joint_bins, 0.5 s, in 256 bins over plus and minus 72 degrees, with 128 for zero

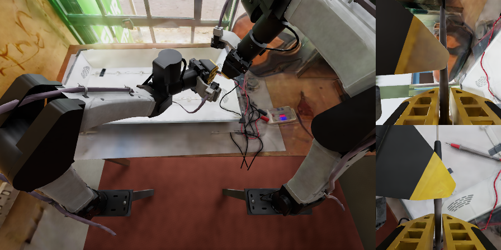R joints 17 118 119 -83 -20 -39, 385 -122 188, 2 37 -93, 85 -50 -18, 7. L joints -38 114 65 38 22 87, 406 -88 178, 50 -85 -16, -17 9 -98, 10. Camera 52 4 561, 38 0 -93, -1 -100 0

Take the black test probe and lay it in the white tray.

125 124 127 127 125 126 114 128 128 128 128 128 128 0
